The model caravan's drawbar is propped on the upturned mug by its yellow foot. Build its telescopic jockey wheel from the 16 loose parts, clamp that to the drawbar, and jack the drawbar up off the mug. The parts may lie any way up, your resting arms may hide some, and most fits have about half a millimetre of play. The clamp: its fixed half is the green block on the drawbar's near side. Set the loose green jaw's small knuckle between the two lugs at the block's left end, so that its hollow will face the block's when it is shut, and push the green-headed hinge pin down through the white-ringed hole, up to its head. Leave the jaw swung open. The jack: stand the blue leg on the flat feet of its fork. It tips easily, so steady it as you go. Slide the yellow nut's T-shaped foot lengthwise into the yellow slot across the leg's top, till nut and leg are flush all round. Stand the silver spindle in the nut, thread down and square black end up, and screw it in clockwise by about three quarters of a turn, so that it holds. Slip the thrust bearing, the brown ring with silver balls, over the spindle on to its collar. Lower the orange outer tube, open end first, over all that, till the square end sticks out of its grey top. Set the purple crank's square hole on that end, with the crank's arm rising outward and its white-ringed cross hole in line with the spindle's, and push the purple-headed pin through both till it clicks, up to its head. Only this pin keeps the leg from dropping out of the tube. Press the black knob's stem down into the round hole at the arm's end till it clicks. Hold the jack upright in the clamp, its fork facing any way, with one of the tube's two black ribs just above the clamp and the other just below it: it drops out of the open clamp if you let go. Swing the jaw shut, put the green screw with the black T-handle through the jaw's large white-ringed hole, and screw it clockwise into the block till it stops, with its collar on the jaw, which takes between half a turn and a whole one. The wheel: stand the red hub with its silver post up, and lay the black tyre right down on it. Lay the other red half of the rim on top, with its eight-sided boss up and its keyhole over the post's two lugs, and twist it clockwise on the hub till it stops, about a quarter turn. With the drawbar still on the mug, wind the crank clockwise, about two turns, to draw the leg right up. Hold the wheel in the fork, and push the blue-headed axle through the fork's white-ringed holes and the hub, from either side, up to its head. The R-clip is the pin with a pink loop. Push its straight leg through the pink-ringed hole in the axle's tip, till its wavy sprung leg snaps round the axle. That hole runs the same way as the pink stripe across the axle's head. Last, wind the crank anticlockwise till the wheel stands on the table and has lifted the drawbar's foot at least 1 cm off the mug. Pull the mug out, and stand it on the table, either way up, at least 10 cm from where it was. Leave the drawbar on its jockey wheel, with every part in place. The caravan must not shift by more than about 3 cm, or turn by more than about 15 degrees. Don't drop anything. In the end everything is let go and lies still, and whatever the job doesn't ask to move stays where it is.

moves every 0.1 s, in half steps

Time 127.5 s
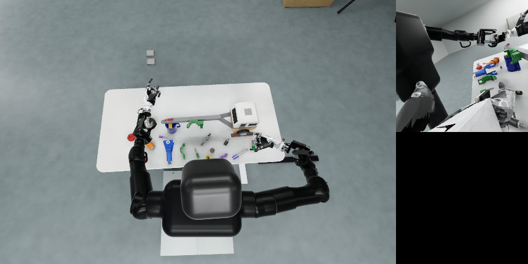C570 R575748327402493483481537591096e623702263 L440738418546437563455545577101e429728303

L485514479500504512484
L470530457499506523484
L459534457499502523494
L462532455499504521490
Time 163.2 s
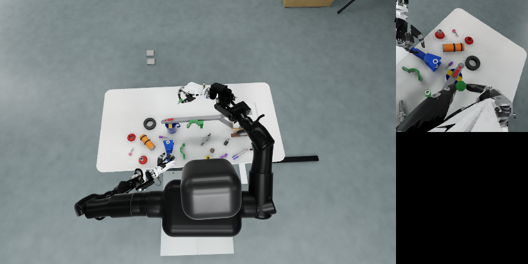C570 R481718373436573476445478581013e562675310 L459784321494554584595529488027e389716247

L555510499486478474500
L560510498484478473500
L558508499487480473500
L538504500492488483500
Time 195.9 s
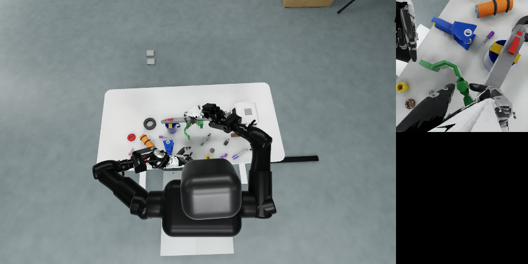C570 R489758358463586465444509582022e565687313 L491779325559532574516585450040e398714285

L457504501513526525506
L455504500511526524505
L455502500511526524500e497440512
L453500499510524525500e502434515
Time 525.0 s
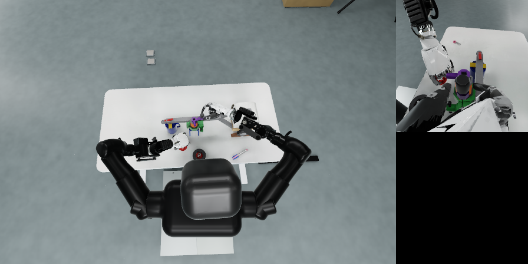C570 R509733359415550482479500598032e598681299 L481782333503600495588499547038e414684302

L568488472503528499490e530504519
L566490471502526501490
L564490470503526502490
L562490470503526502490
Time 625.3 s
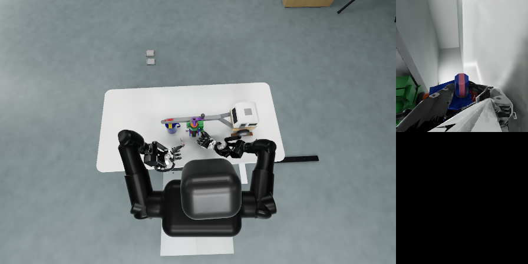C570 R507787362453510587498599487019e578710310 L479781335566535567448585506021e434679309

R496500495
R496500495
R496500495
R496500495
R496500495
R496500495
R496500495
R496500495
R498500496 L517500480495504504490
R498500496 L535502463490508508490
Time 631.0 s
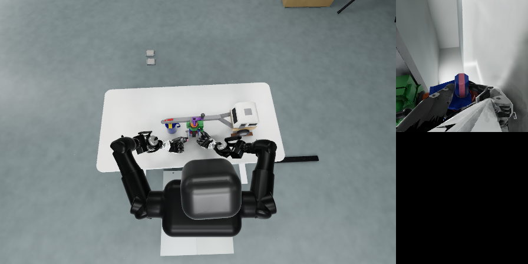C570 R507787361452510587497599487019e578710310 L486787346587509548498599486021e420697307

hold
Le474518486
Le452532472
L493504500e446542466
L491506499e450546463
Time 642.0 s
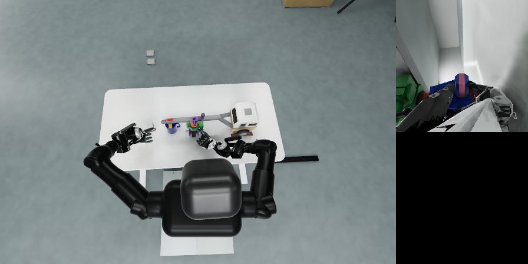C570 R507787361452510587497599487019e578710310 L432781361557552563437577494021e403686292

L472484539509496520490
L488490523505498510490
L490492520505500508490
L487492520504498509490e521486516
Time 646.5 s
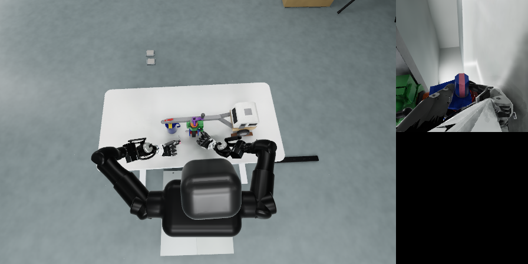C570 R507787361452510587497599487019e578710310 L474786341583515554486599493022e405696296

L533506497498502492490
L537504502502502489490
L542504501500502488490
L532506499498502492490
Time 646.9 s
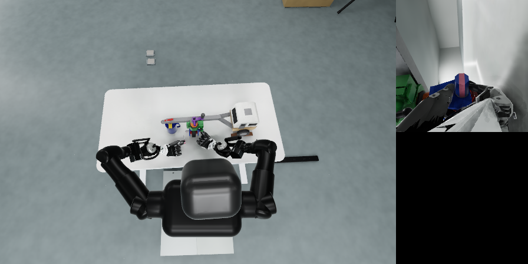C570 R507787361452510587497599487019e578710310 L482786342584509553494600494022e407700299

L518504497
L513504501499500497490
L512502508500500496490
L513502509
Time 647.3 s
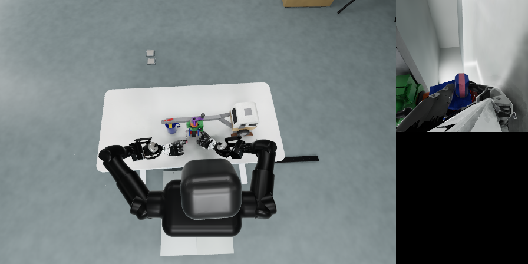C570 R507787361452510587497599487019e578710310 L485787343585506553497600494022e409702300

L508504505499500497490
L506504506
L499504509
L500504512
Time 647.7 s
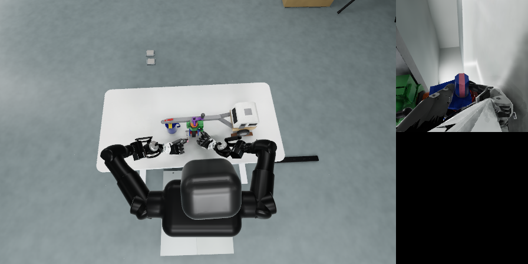C570 R507787361452510587497599487019e578710310 L486787345585505553497600494022e410703301

L499502509
hold
hold
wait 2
L501502503
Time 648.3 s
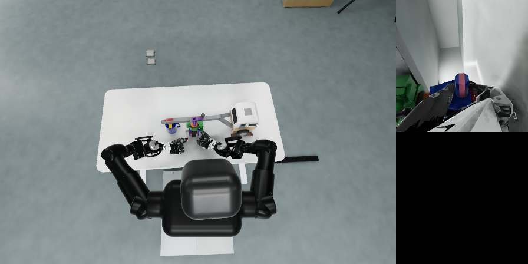C570 R507787361452510587497599487019e578710310 L486787346585505553497600494022e410703301

L500502507
L500502507
L500502507
L500502504
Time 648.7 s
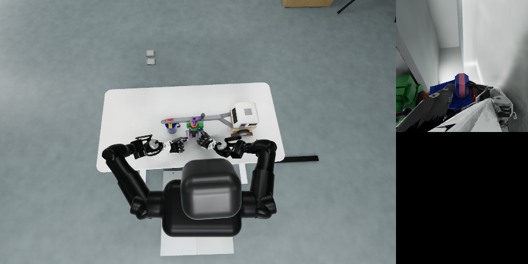C570 R507787361452510587497599487019e578710310 L486787347585505553498600494022e411704301

L500502504
hold
L499500502
hold
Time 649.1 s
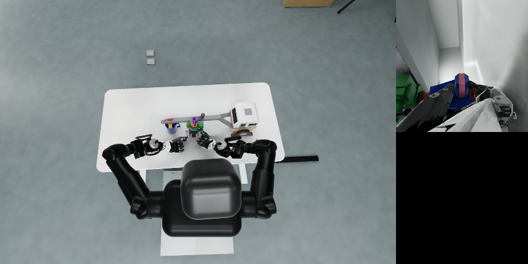C570 R507787361452510587497599487019e578710310 L485788348585505553498600494022e411704301

L502498501
L502500501
L499502502
L499504502
hold
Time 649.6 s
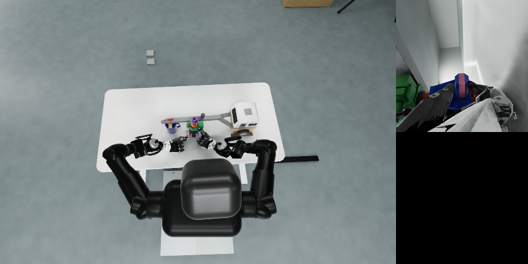C570 R507787361452510587497599487019e578710310 L485788348585505553498600494022e411704302

L502502501
L502498501
L500498500
L497498501
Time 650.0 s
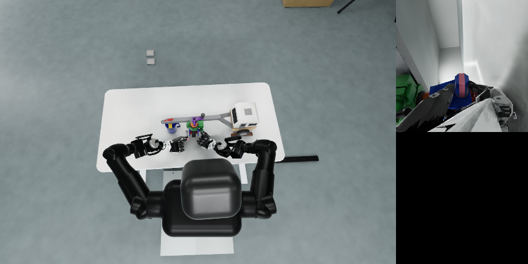C570 R507787361452510587497599487019e578710310 L486788348585505553498600494022e412704302

L496500502
L496500502
L498500503
L500500504
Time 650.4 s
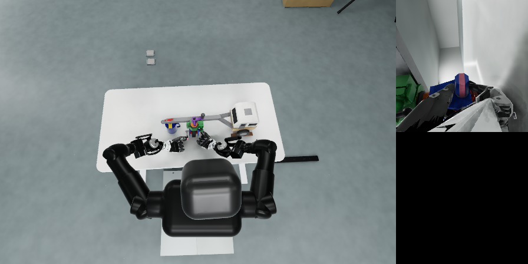C570 R507787361452510587497599487019e578710310 L485788349585505553498600494022e412704302

L500500504
L500500504
L500500504
L500500504
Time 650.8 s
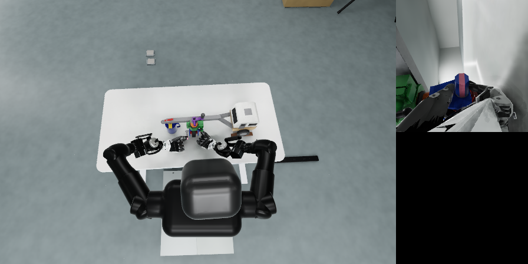C570 R507787361452510587497599487019e578710310 L485788349585506553497600494022e412704302

hold
hold
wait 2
L501500506
L501500510
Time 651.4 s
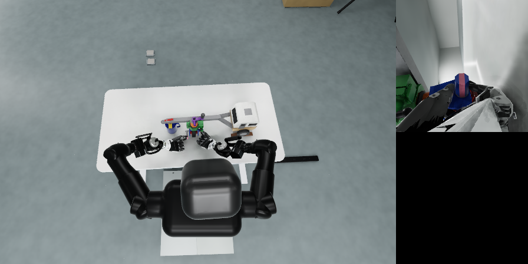C570 R507787361452510587497599487019e578710310 L485788350585506553497600494022e412704302

L500500512
L499500509
L499500509
L501500510
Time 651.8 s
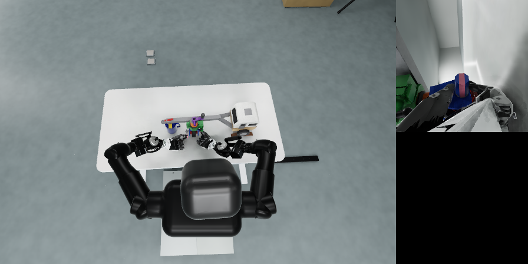C570 R507787361452510587497599487019e578710310 L485788352585506553497600493022e413705302

L500500507
hold
hold
hold
L501500503
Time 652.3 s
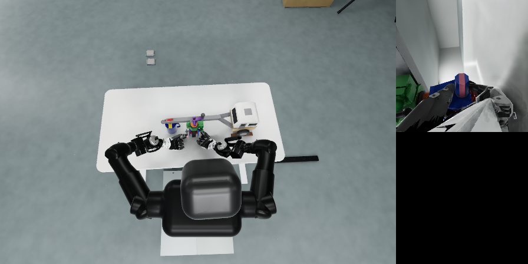C570 R507787361452510587497599487019e578710310 L485788353585506553497600494022e413705303

L500500507
L500500507
L500500507
L500500507
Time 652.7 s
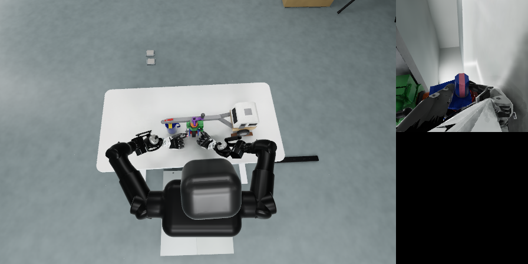C570 R507787361452510587497599487019e578710310 L485788354585506553497600494022e414706303

L500500507
L502502508
L501502510
L499500509
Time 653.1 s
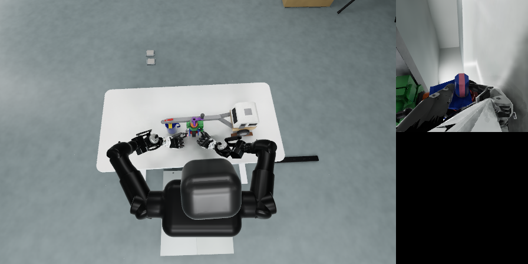C570 R507787361452510587497599487019e578710310 L485789355585506552498600493022e414706303

L498498506
L498498506
L500500504
L500500504
L500500504
L500498504
L498498506
L500500504
L500500504
L500498504
L500498504
L500500504
L499500502
R500500500 L500500500
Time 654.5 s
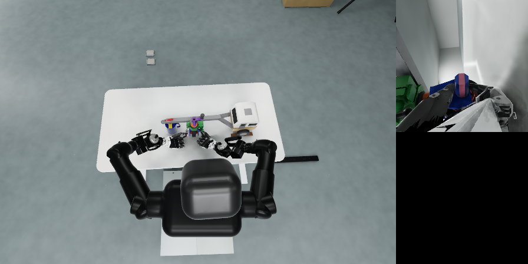C570 R507787361452510587497599487019e578710310 L485789355585506552498600493022e414706303

L500500500500500500517
L499500502500500500517
L499500502500500500513
hold
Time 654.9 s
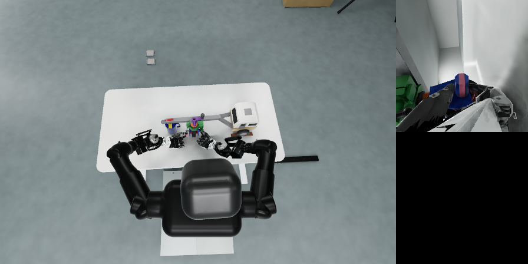C570 R507787361452510587497599487019e579710310 L485789355585505553498600494029e414706303

hold
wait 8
L491500492
L483498486
L474498486
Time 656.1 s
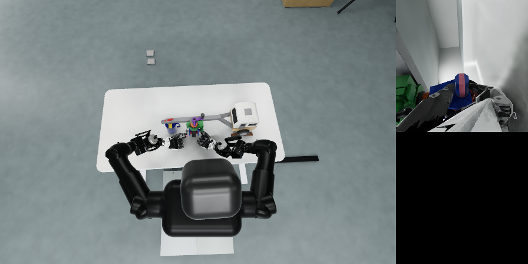C570 R507787361452510587497599487019e579710310 L483788353585505552498600493029e413705302

L471498486
L467496488505502503505
L463494491510504506505
L460488496518506509510
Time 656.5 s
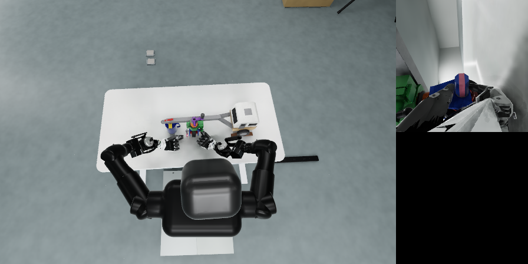C570 R507787361452510587497599487019e579710310 L477788350587505550495600498032e409703300

L462486500520506510509
L468488501518506509505
L480492502513504506500
L483494501511502505509
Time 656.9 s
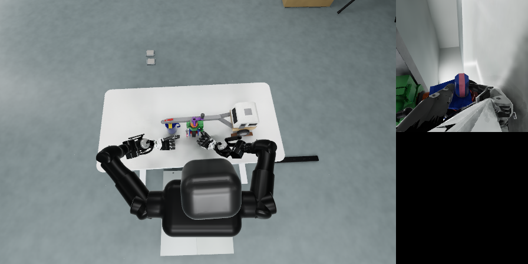C570 R507787361452510587497599487019e579710310 L473786350588505547490599508036e407701298

L483496501510504506509
L481496500510504506506
L483494501511504505500
L483496501510502504500
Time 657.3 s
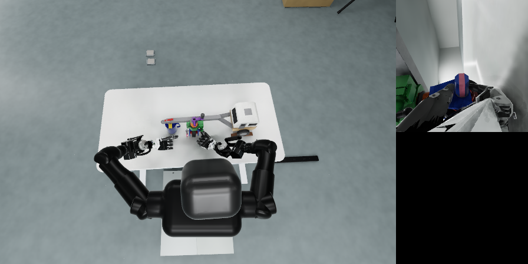C570 R507787361452510587497599487019e579710310 L470785350589505544486598516042e406699297

L483496501510502504500
L488496500507502504500
L493498500
L496498502
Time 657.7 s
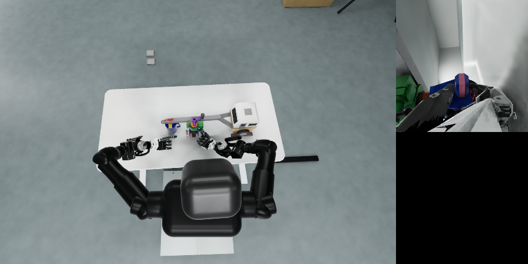C570 R507787361452510587497599487019e579710310 L468785350590505544484597520042e405699296

L496498502
L496498502
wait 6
R499500502500500500515 L487498499510504504507
R499500502500500500515 L475496498520506510507
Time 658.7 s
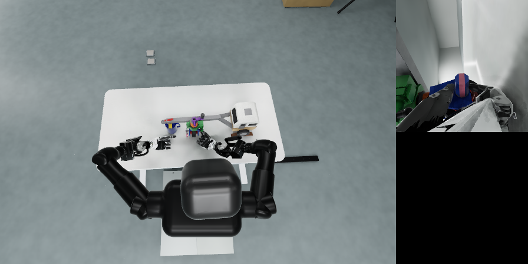C570 R507787361451510587497599487021e579710310 L466784350591506542482595526045e404698295

R500500500500500500511 L468496498521506511509
R507500504 L469496497521508511507
R514500500 L468498498521508511509
R521500492 L469498500521506511507
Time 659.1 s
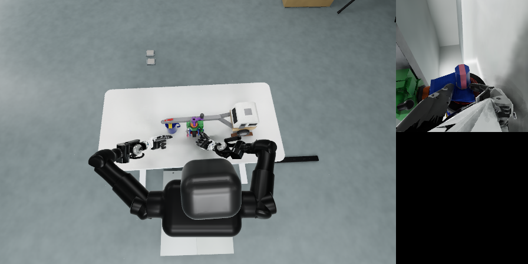C570 R506787359450510586496599486024e579710310 L459783350592507538476588542052e402697293

R529496485 L471500501521506511509
R531492482 L473500502521506511507
R533486478 L473500504521506511509
R534480477 L472500506521506511507
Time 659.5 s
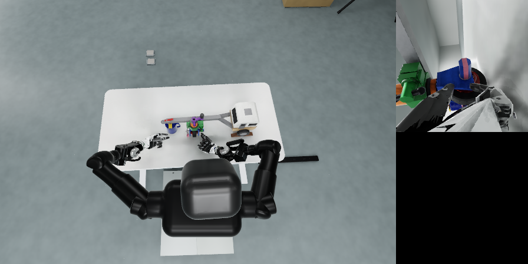C570 R509784353450510586496599486024e583708309 L455782351594508534472577557060e400697291

R537472486509496494500 L474500507520504513508
R539468499515490491500 L476500508520504513507
R539462518521484490500 L479498510521506511509
R534460524525480487500 L476500511521506511507
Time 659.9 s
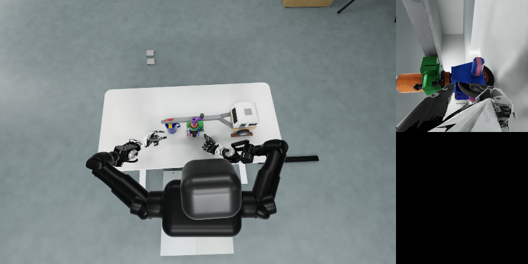C570 R513778350440504580502600496024e588702308 L450781353594511531469564570068e399697290

R531456529526478488500 L478500512523506512508
R525456528526478488500 L479500510523506512507
R524456529527480487500 L481500511521506511506
R522454528527480487500 L481500511520504513505
